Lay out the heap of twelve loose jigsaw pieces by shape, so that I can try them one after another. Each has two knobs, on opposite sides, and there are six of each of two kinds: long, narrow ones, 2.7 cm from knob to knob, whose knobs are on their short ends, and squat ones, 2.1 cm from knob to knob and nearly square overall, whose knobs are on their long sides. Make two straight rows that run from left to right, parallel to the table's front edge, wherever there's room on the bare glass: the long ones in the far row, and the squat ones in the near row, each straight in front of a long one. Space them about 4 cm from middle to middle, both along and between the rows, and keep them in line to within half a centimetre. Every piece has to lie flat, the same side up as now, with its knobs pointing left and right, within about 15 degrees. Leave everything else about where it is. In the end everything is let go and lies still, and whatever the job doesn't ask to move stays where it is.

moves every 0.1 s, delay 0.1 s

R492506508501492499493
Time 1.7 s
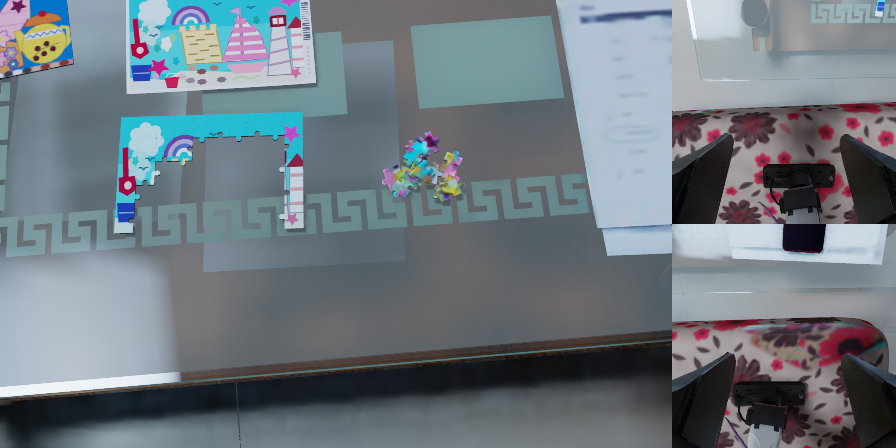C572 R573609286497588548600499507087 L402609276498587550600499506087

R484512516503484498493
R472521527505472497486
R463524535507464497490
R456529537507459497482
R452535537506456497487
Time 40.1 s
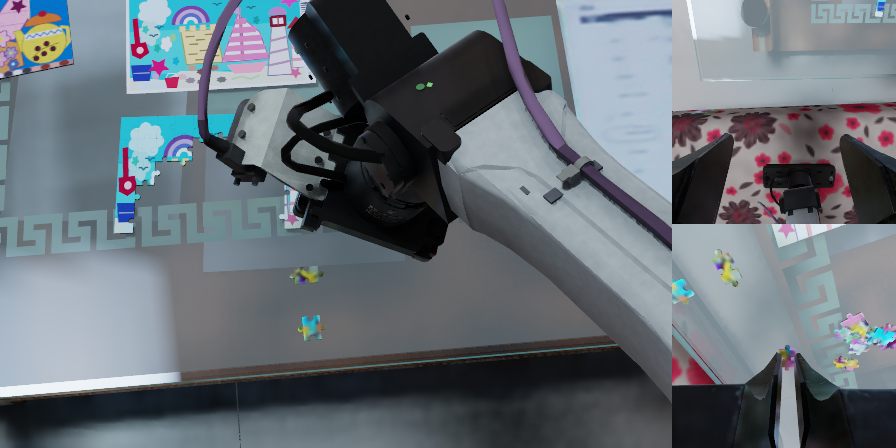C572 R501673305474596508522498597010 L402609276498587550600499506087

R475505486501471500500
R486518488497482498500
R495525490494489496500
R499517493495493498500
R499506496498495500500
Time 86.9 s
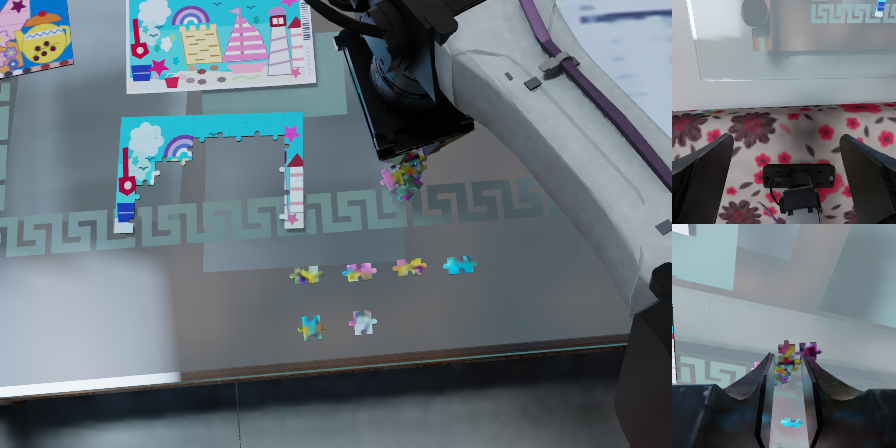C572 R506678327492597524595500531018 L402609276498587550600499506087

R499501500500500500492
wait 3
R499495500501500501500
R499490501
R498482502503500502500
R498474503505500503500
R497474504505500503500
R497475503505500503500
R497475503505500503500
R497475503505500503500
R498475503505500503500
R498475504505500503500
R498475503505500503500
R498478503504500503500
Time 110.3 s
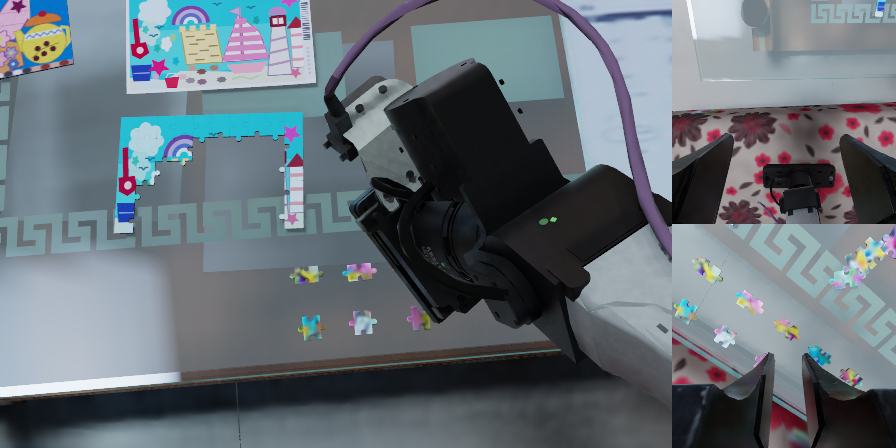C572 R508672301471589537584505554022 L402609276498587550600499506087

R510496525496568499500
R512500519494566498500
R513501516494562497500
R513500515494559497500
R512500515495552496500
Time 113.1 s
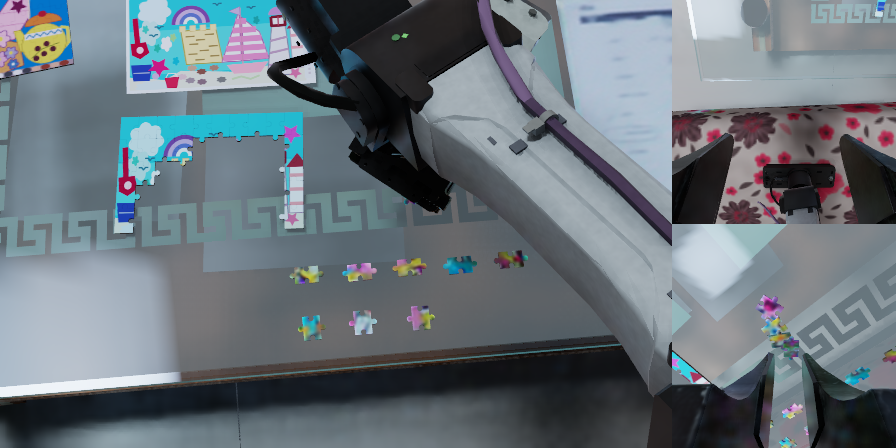C572 R508676319521593531581501442022 L402609276498587550600499506087

R503511498
R502506499
R502504499
R502504499
R502504499
R502504499
R502504499
R502504499
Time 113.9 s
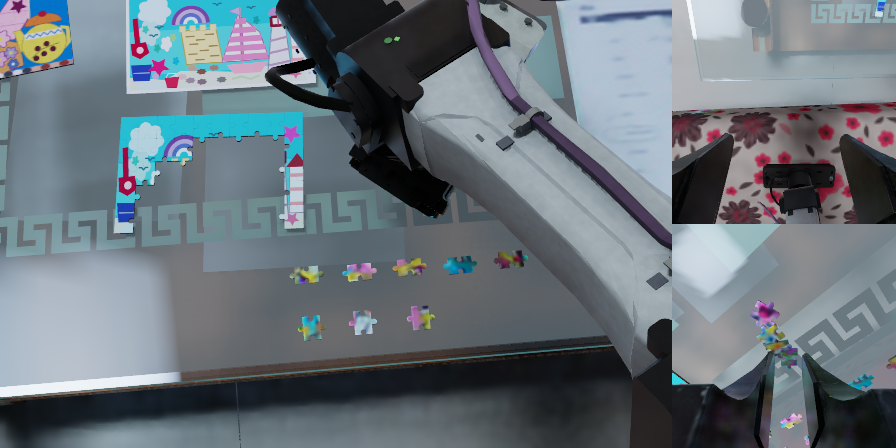C572 R508678319522593530581500441022 L402609276498587550600499506087

R501503500
R500502500
R500502500
R501502499
R501502499
R501502499
R501502499
R501502499
R501502499
R501502499
R501502498499500499485
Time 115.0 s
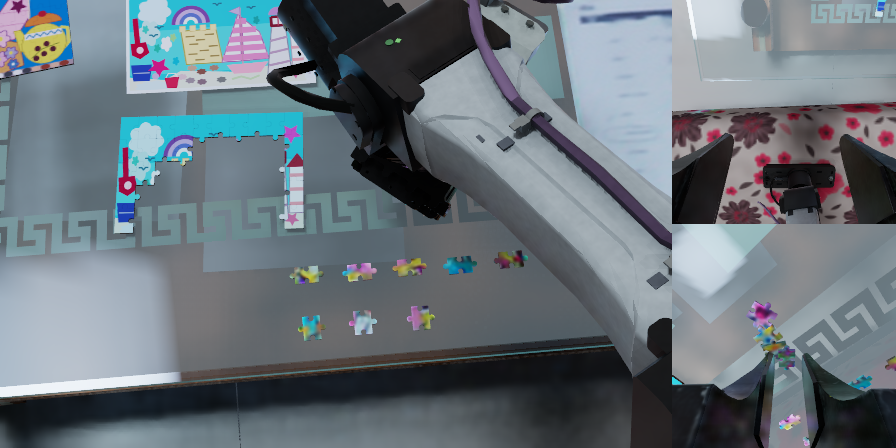C572 R508678319522593529581499441022 L402609276498587550600499506087

R501502499499500499485
R500502499499500500491
R499502500
R499502500
R499502499
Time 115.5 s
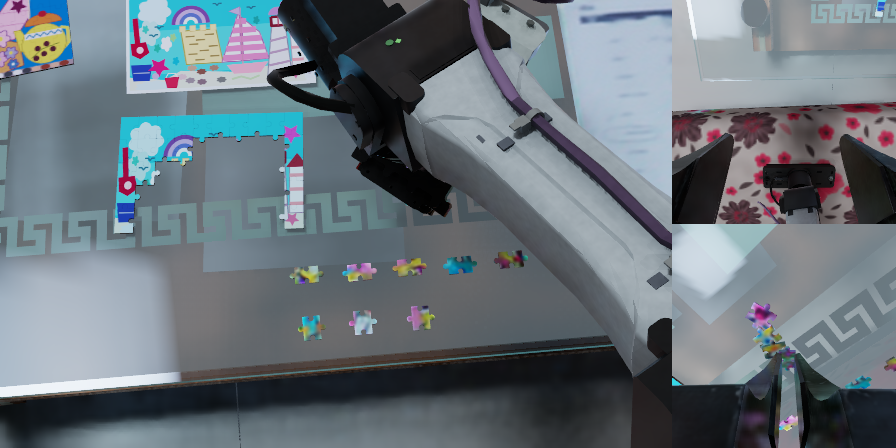C572 R509678319522593530581499441010 L402609276498587550600499506087

R499496500500500501504
R498491502501500502500
R498483502503500503500
R497475503505500504500
R497475503505500504500
R497476503505500504500
R497476503504500504500
R497476503504500504500
R497476503504499504500
R497476503504499504500
R497477503504499504500
R496481502503499503500
R497490500
R497498499
R497501499
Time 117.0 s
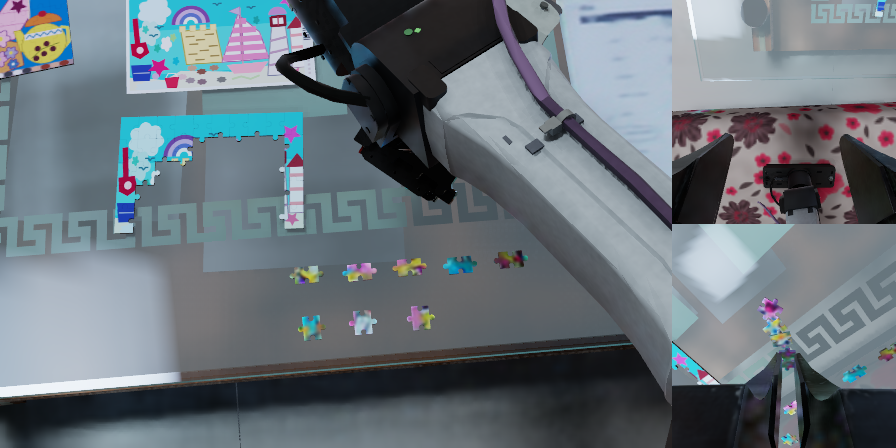C572 R508672320520592534580505441010 L402609276498587550600499506087

R498501499
R498501499
R498501499
hold
hold
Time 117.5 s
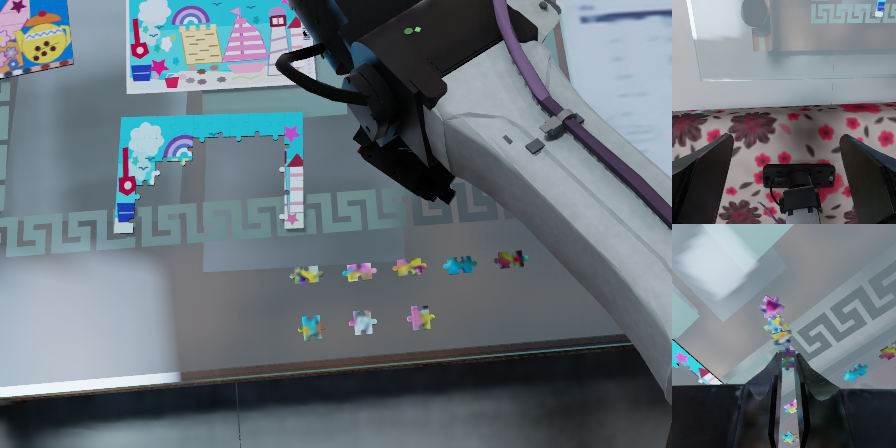C572 R508671320519592534580505441010 L402609276498587550600499506087

R500503499
R500503498
R500503499
R500503499
R500494502502487500500
R499486504505474502500
R500482503507455501500
R500477505509442502500
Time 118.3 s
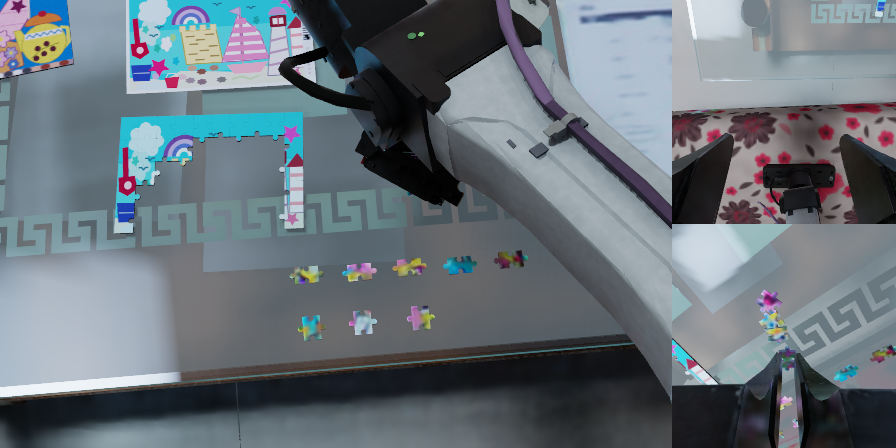C572 R509672318516593534588502453010 L402609276498587550600499506087

R505477506510437502500
R509483503510435501500
R515491496508434499500
R516494491508432498500
R517493490508431498500
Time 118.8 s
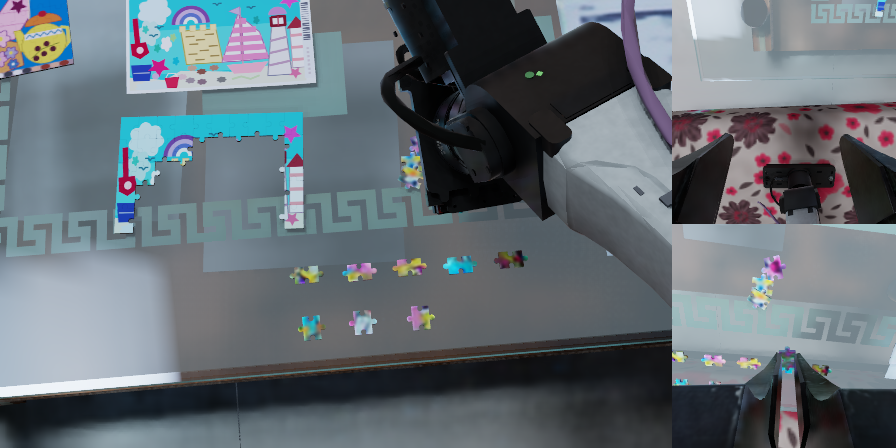C572 R515668313489593536597502525010 L402609276498587550600499506087

R518493489509431498500
R518493490509433498500
R520496488508435498500
R520498486506440497500
R520500483504444496500
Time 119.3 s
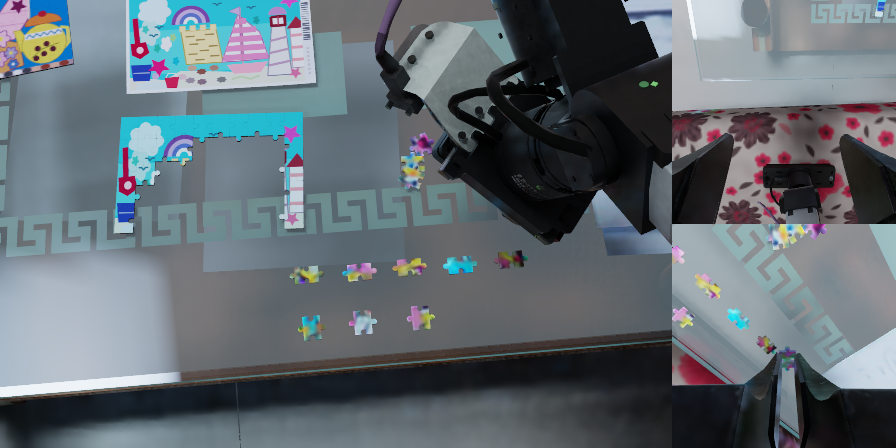C572 R525667310469593522544494590010 L402609276498587550600499506087

R518501483503450496500
R516503484502456496500
R514508487500468497500
R511513490497479497500
R508521490494488498500
